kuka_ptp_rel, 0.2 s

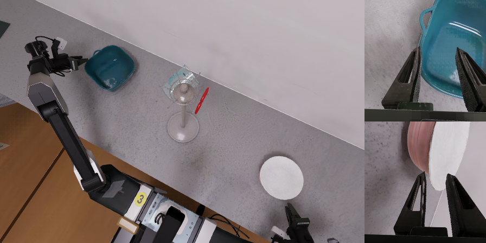R joints -47 93 -21 -10 58 -150, 254 -384 112, 72 43 -54, 47 26 84, 21. L joints 54 140 -119 33 -50 28, 425 681 135, 80 -18 -58, -2 -96 27, 36. Camera 128 7 990, 27 14 -95, 46 -89 0

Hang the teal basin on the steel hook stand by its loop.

R: GRIP(22.4)
L: PTP_REL {A1 0.02, A2 1.64, A3 -2.52, A4 0.15, A5 0.82, A6 -1.54}
L: GRIP(35.2)
